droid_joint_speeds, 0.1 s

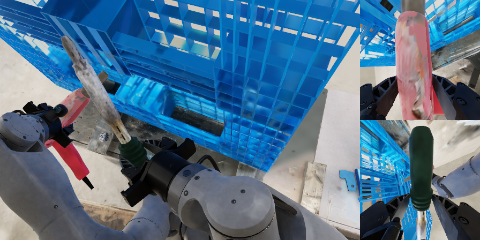R joints 103 -72 -18 -87 39 -45 26, 78 208 722, 26 86 -44, -85 42 32, 42. L joints 61 94 -32 -100 -83 -2 -68, 142 529 528, 49 30 -82, -38 -77 -51, 53. Camera -2 12 1179, 32 26 -91, 30 -94 -16

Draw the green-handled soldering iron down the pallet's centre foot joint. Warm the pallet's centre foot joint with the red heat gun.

[0.53, 0.30, -0.11, 0.15, -0.44, -0.30, -0.02, 1.00, 0.00, 0.00, 0.00, 0.00, 0.00, 0.00, 0.00, 0.85]
